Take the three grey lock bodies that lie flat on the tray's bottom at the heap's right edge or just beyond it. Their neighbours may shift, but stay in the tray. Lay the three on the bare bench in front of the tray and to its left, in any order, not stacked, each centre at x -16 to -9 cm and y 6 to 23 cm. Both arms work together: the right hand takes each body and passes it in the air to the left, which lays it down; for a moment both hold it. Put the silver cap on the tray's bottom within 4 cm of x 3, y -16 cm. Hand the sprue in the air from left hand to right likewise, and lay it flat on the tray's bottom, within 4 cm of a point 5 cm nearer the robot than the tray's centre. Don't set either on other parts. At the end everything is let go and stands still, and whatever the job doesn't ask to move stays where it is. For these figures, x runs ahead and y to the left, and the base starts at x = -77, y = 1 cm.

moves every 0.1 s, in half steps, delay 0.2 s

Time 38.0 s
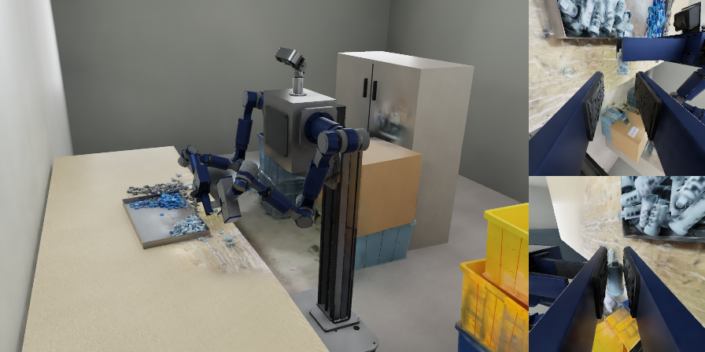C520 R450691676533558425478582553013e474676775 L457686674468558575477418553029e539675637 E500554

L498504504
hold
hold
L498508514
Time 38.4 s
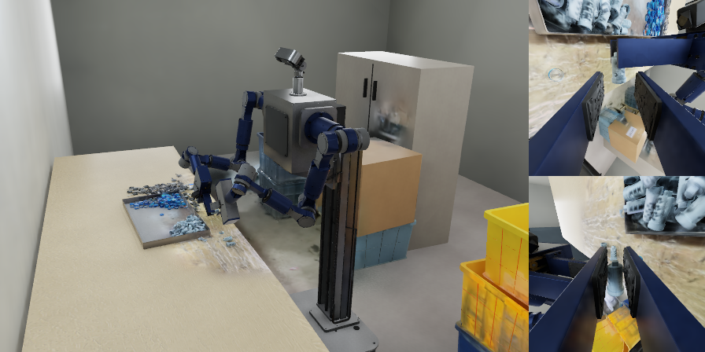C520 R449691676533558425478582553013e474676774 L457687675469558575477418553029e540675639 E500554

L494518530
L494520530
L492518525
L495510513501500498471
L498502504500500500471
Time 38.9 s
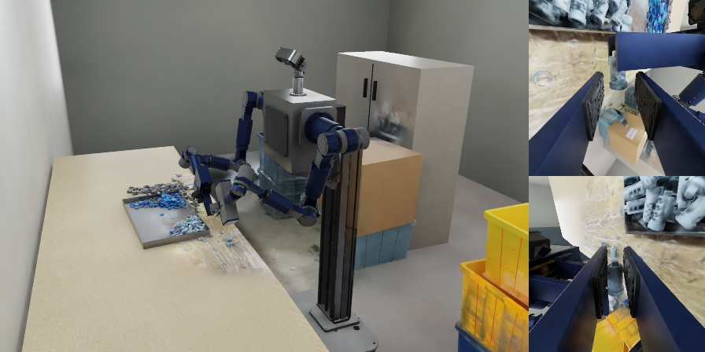C520 R449691676533558425478582553013e474676774 L455691681468558575477418553029e541675641 E500554

L500500500500500500485
L500500500500500500485
L500500500500500500485
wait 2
R498498499500500500519
R498498499500500500519
R490484520499500502515 L512486481
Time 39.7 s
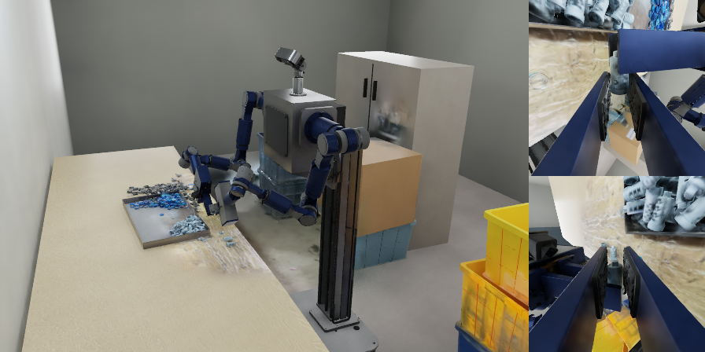C520 R449691676533558425478582553027e474676775 L455692681469558575477418553016e542675641 E500554

R480468537499500502508 L523472460
R493484521516482518500 L535488432472500488490
R512506498533462535500 L546506411446500478490
R521512485537454541500 L546512398436502476490
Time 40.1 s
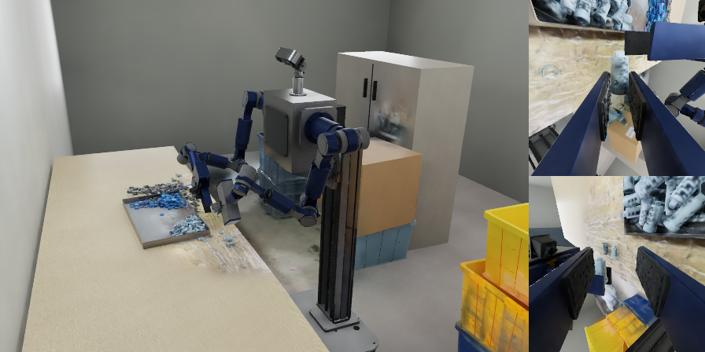C520 R447688680533567433466574557038e466671772 L462689671473569567472428563016e537674637 E500554

R525514480537454541500 L548518394435502475490
R526514478537456541500 L548516394435500475490
R526514478536456543500 L550516395435500475490
R526514478536454543500 L540536413446500480490
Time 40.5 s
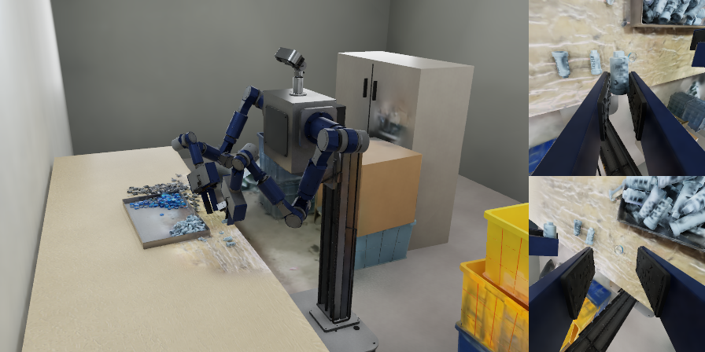C520 R453691677528588463431546557038e456660761 L471692652488594531463467587015e529672629 E500554

R525516480537454541500 L530554432457500482490
R523530481531462535500 L517558464478500491490
R521546481523470527500 L506554492
R511552489512486514500 L503530499
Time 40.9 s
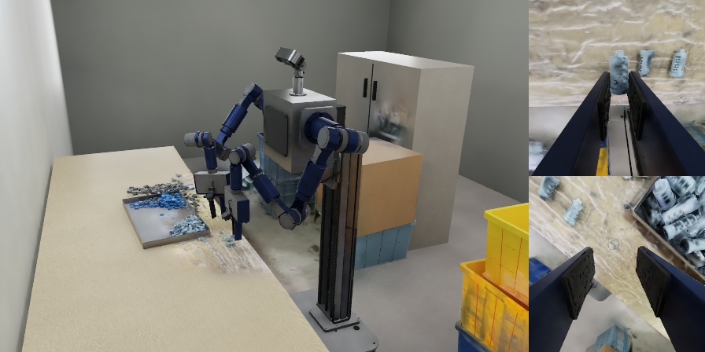C520 R458696673506600494407508536038e454648745 L478702637500600500462500592015e527671623 E500554

R502552496 L500506500
R499530502
R499506502
hold
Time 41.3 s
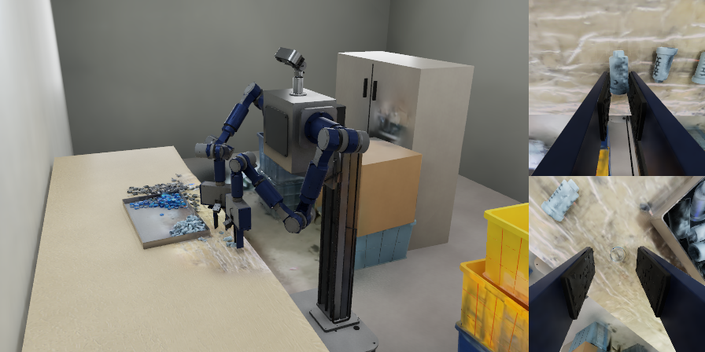C520 R460707672501600500405501531038e457646740 L479706637501600500461500592015e530673621 E500554

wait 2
R498502499502500501492 L501504498
R496506498500500500492 L501508498
R496506498 L500508500
R496506498 L500508500
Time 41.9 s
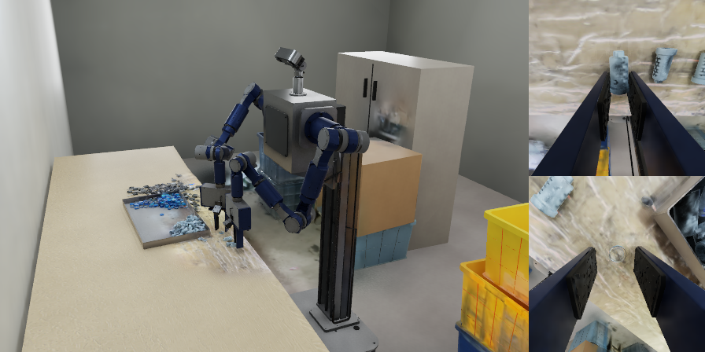C520 R459707672501600500405501531032e457646740 L478706637500600500461500592015e530673621 E500554

R496506498 L502508501
R496506498 L502506501
R498508499 L500508500
R500508500 L501508498
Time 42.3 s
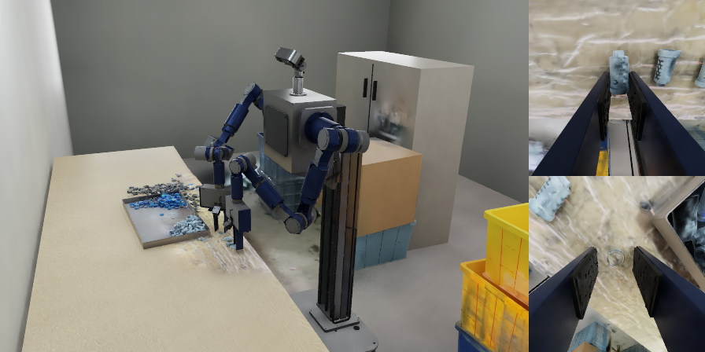C520 R459708671500600500405501530032e457646741 L478708637500600500461500592015e531674620 E500554

R500508500 L501508498
R497508501 L500504500
R499508502
R500506500
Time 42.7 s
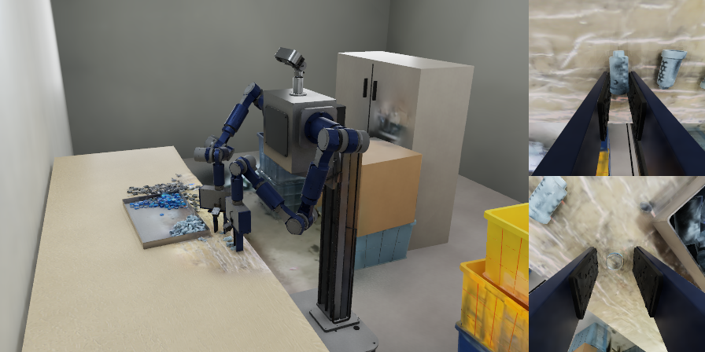C520 R459709671501600499405501531032e458647741 L478709637500600500461500592015e532674620 E500554

R498506499
R500508500
R500508500
R500500500
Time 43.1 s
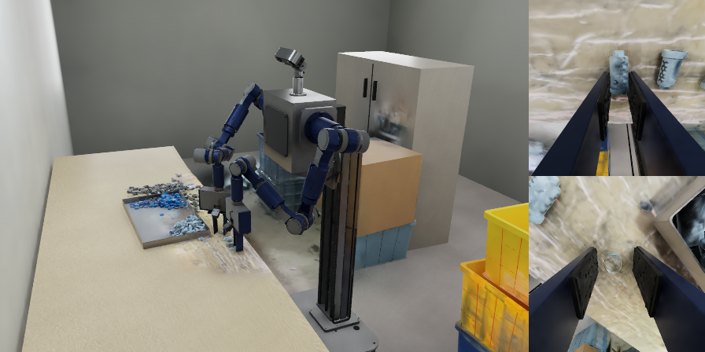C520 R458710671500600499405501531032e458647741 L478709637500600500461500592015e532674620 E500554

R500500500
R500500500
R499498502
R499498502
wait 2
R500500500500500500479 L500500500500500500514
R500500500500500500479 L500500500500500500514
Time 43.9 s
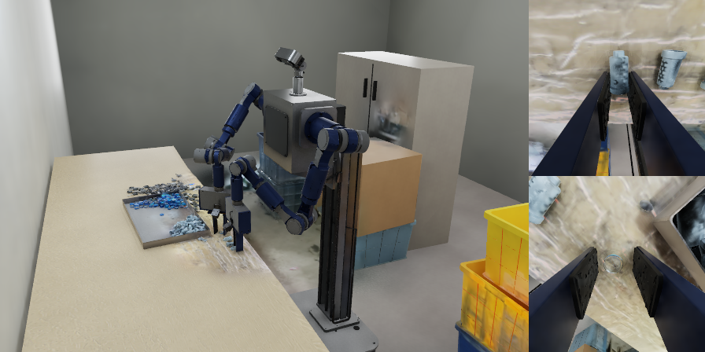C520 R458710671500600499405501531032e458647741 L478709637500600500461500592015e532674620 E500554

R500474500500500500493 L500474500500500500505
R500446500 L500448500
R492426508500504500500 L484440508500514500500
R486416514500506500500 L470442516500528500500
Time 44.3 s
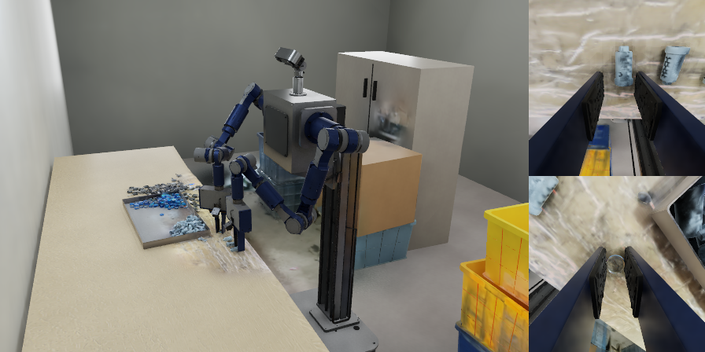C520 R458703672501600500405500531016e456646741 L478703637501600499463501593029e527671621 E500554

R462446540500534500506 L452462526500548500500
R441476569500562500500 L436482534500564500500
R431492582502568501500 L431488536502566501500
R426498584502568501500 L431488536502566501500
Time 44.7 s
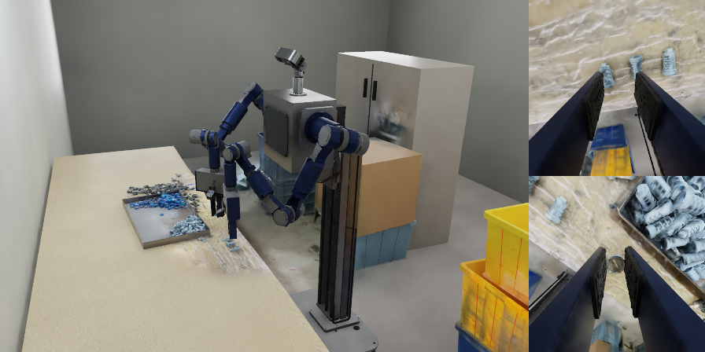C520 R449693682500600500420500559016e451646746 L467696642501600500502500600029e516663620 E500554

R425498577500570500500 L431488536499566502500
R426500569500570500500 L433488537499566502500
R416502560500566500500 L430488538500566500500
R407502552500564500500 L430488538500566500500
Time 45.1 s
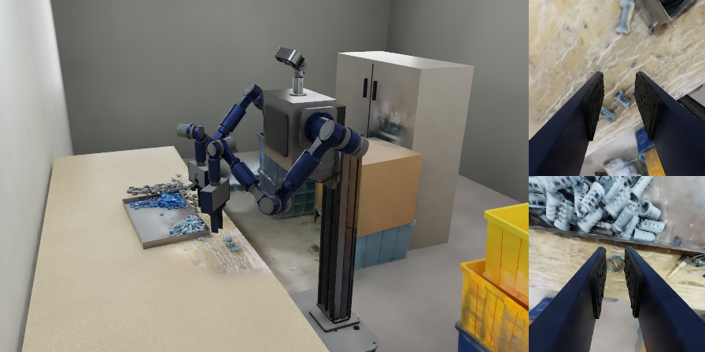C520 R433692698500600500461500592016e447650755 L452694651501600500552500586029e505651619 E500554

R391504533500562500500e486488503 L437498532499560502500e466448525
R380506517500562500500e482472486 L445508529502552501500e474458532
R400528506500552500500 L470526520502528501500
R420550499500540500500 L491542505
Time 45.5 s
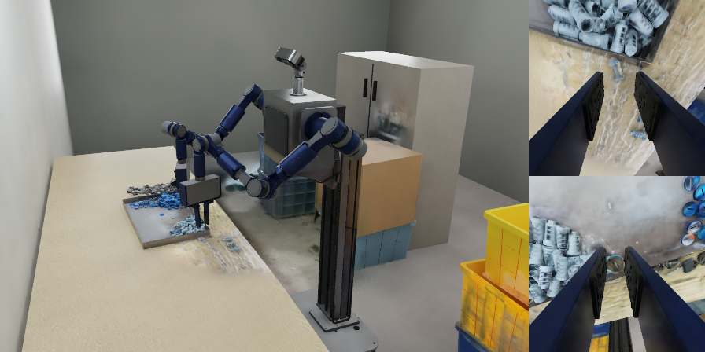C520 R412694705501600500503500600016e444650758 L441695657501600501582499557029e498642621 E500554

R459554500501522498500 L500528500
R491550501 L499506502
R501528498 Le504504512
R501506498 Le504504512
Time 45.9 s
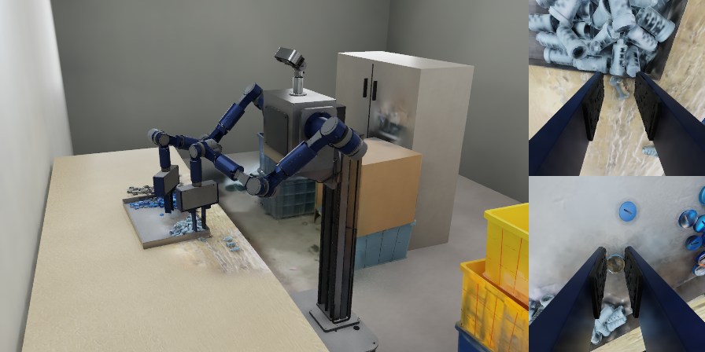C520 R401704704501600500522500598016e443648757 L440700659500600501583499555029e498642623 E500554

hold
hold
hold
hold
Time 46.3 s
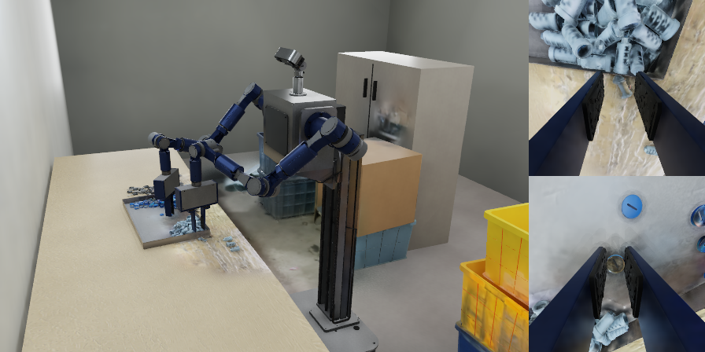C520 R402706705502600500522499597016e443648757 L439700658500600501583500555029e498642624 E500554

hold
L503500497500516500511
L506500496500532500511
L509498495500548500500
L510498491498564499500
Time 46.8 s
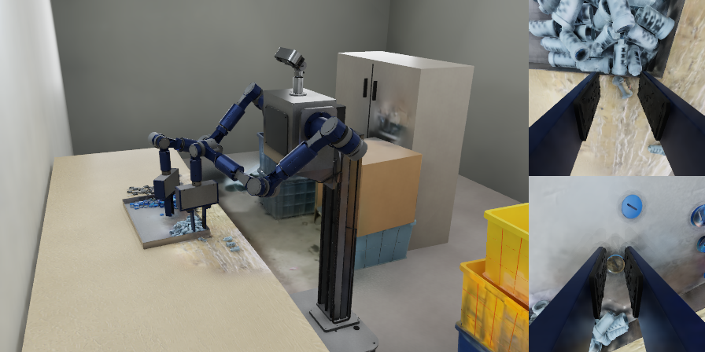C520 R402706705502600500522499597016e443648757 L440700658500600501590500545039e498642623 E500554

L511500489498568499500e504506491
L511498489500568500500e507510494
L510500491501568498500
L510502491500570500500
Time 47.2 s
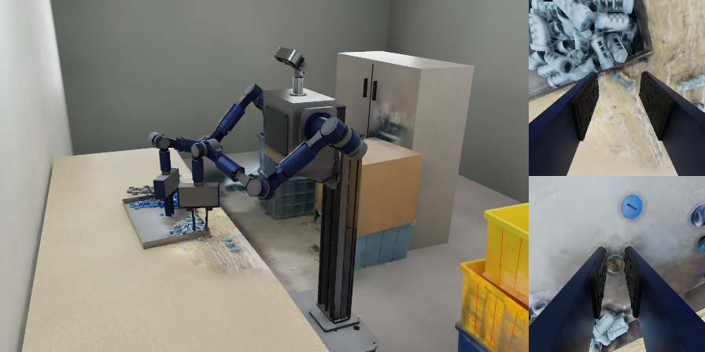C520 R402706705502600500522500598016e443648757 L442699656500600500599500487039e498643619 E500554

L510502491500570500500
L509504493500568500500e506510496
L505504493500568500500e509514504
L506506496500568500500
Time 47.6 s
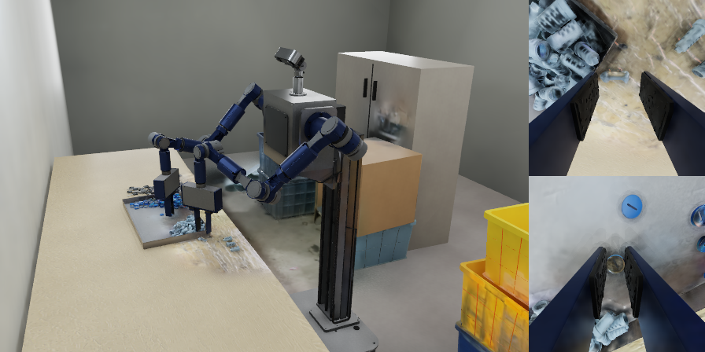C520 R402706705502600500522500597016e443648757 L444700654500600500581500442039e499643615 E500554

L506506496500570500500
L506508496500570500500
L504508495500568500500e507512503
L504510495500568500500e511518511
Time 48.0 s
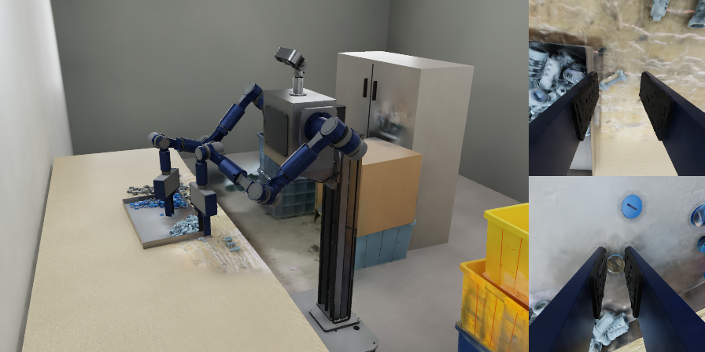C520 R402706705502600500522500597016e443648757 L446702654501600500539500408039e500644613 E500554

L505512498501568498500
L503510497500570500500
L504508495500568500500e505506498
L504508495500566500500e506508500
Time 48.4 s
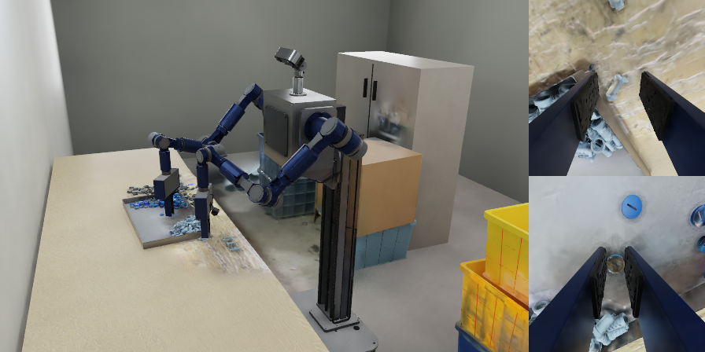C520 R402706705502600500522500597016e443648757 L446704653501600500478500402039e500645612 E500554

L503508499500548500500
L501506498500532500500
L503504499500516500500
hold
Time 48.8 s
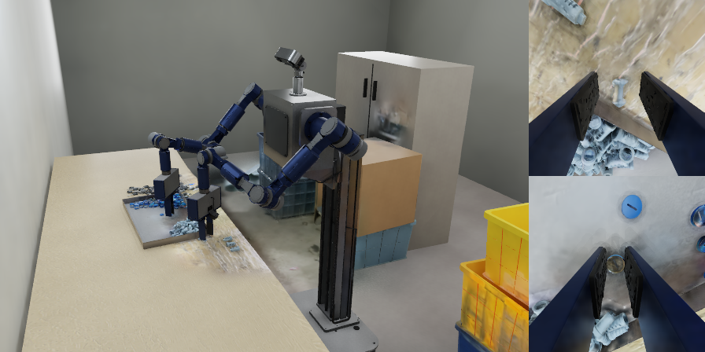C520 R402706705502600500522500597016e443648757 L447705653501600500447500415039e501645611 E500554

hold
hold
R500502500 L498502499500498500493
R500506500 L498506499500496500493
R500506500 L500508500
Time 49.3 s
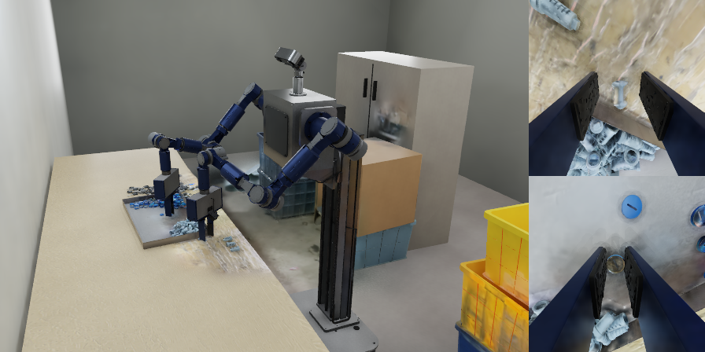C520 R402706705502600500522500597016e443648757 L447705653501600500447500415034e501645610 E500554

R500506500 L501510498500498500500
R500506500 L500508500
R499506502 L500508500
R500506500 L500508500
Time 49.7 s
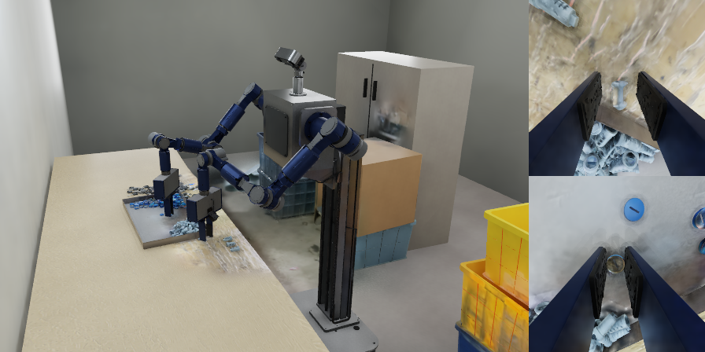C520 R401706704501600500522500597016e444648757 L447707653500600500448500415033e501646610 E500554

R500506500 L500508500
R502508501 L500508500
R502508501 L500508500
R499508502 L500506500
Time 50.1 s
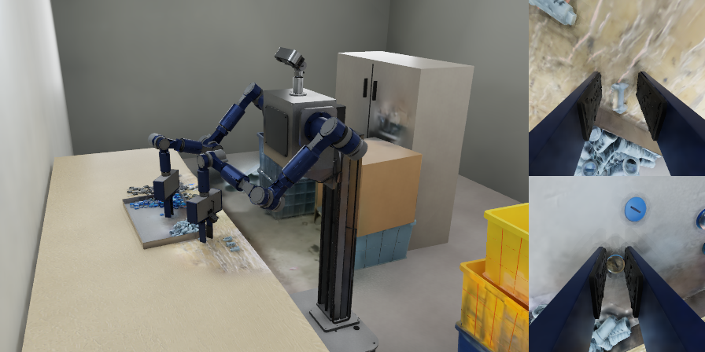C520 R402708704501600500522500597016e444649757 L447708653500600500448500414033e501646610 E500554

R499504502 L500506500
L500508500
L501508498
L499506497
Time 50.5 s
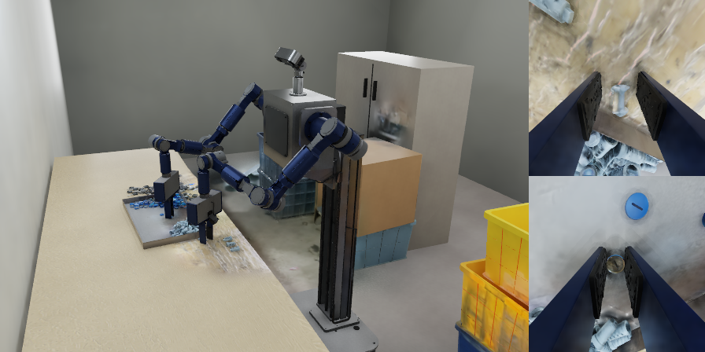C520 R402708704501600500522500597016e444649758 L447710653500600500449500414033e502647610 E500554

L498508499
L500500500
L500500500
L500502500
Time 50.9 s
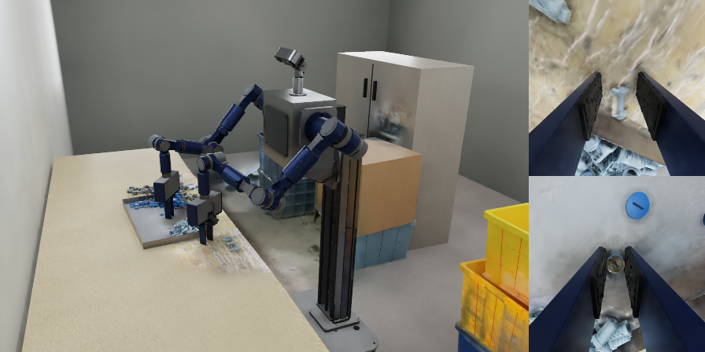C520 R402709704501600500522500598016e444649757 L447710653500600500449500414033e502647610 E500554

L500498500
L503498499
hold
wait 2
R500500500500500500514 L500500500500500500477
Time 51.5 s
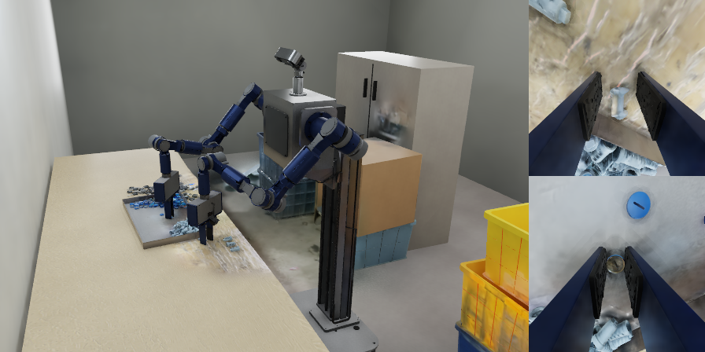C520 R402709704501600500522500598016e444649757 L447710653500600500449500414033e502647610 E500554

R500500500500500500514 L500500500500500500477
R500472500500500500505 L500478500500500500492
R500444500 L500456500502500501493
R506422492500502500515 L496438514505498504493
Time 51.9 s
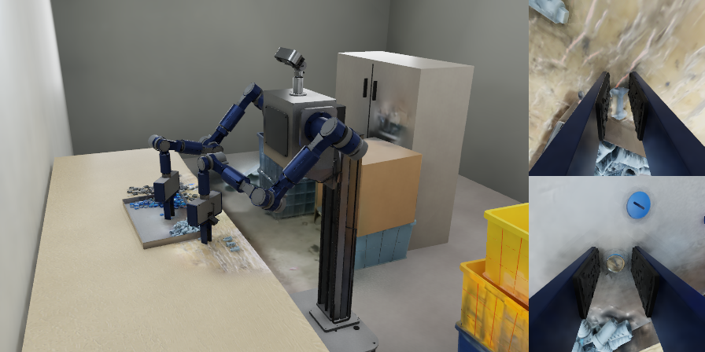C520 R402706705502600501522499598029e443647756 L447708652500600500448500414017e501646610 E500554

R513408484500502500515 L493426527506498507490
R543424453499514493500 L488446556511498511490
R571444428499526487500 L484468586516496513490
R583452415498526484500 L488482571513496510490
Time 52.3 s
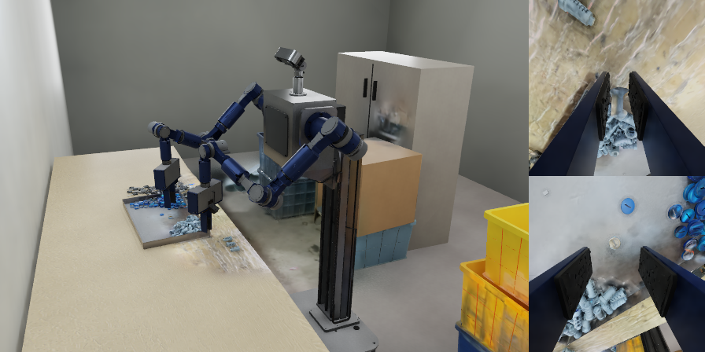C520 R406690700503600500528500596044e443642751 L445695658495600505450501413017e500644612 E500554

R585456414498526484500 L492488546508498508490
R588476419499522487500 L495494522
R590494425499516491500 L500500506
R569512449500508496500 Le504508510
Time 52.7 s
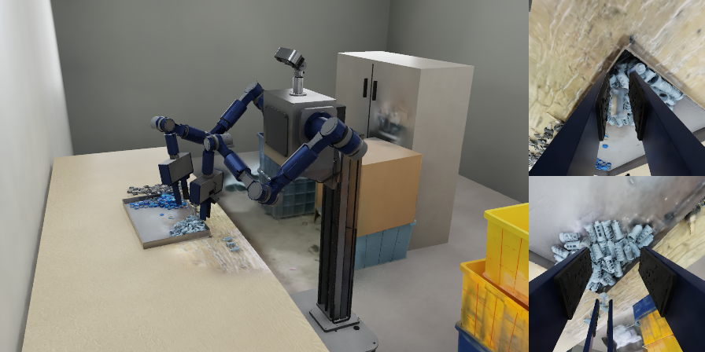C520 R427681680515599497547495588044e451636737 L444693670489599511451505413017e500645616 E500554

R546526472 Le504508510
R524518488
R508504497
hold
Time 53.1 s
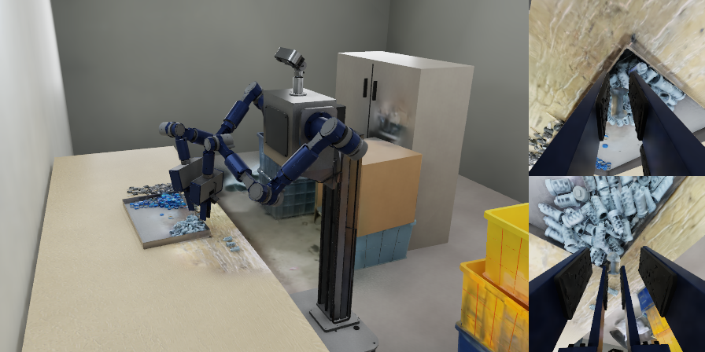C520 R437686675517598498548494587044e456636733 L444693670489599512452505413017e500645617 E500554

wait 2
R498514495500500500491
R498528490500500500491
R503528493
R508526497
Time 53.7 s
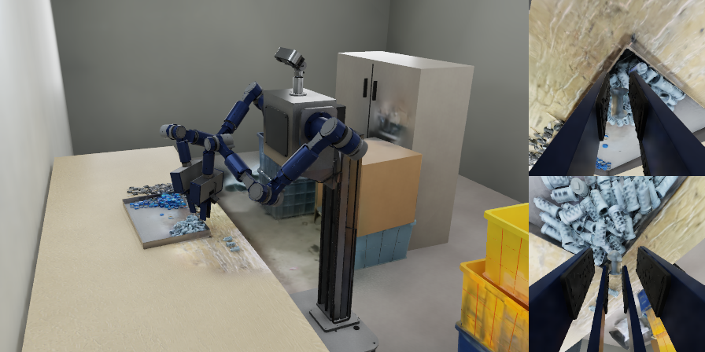C520 R436688673516599497549495587036e457637733 L444693670489599512452505413017e500646617 E500554

R504514500500500500473
R500502500500500500473
R500500500500500500491
R500500500500500500493
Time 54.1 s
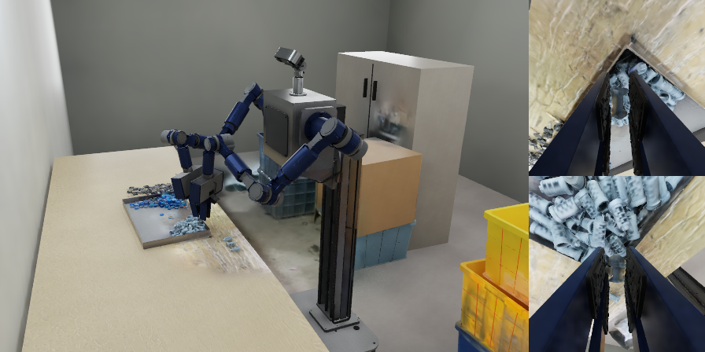C520 R437691673517598497549494587016e458638733 L444693670489599511452505412017e500646617 E500554

R500500500500500500494
R500500500500500500494
hold
hold
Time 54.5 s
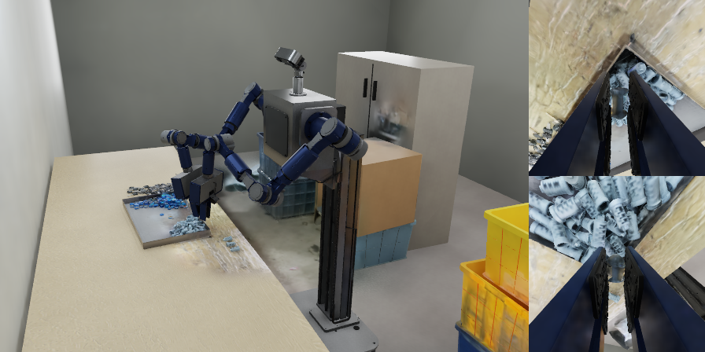C520 R437691673517598497549494587016e458638733 L443693670489599511452505412017e500646617 E500554

L500500500500500500517
L500500500500500500517
R482492512 L523496486500500500506
R465482522 L546494474
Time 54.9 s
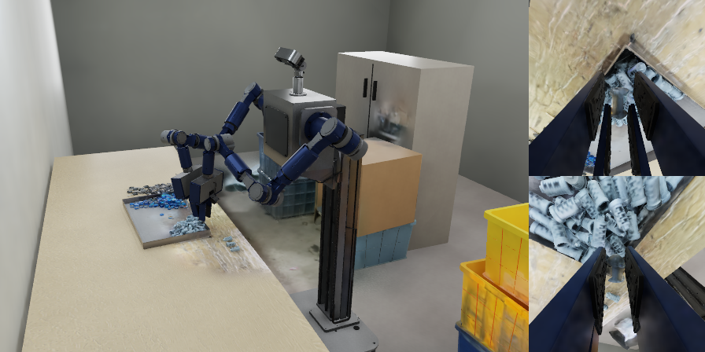C520 R437691673517598497549494587016e457638734 L443693670489599511452505413033e501647616 E500554

R450492553498520499490 L563492448
R441506579494538500490 L571486428
R440516592492542499490 L556488439
R440520596493544497490 L538492455
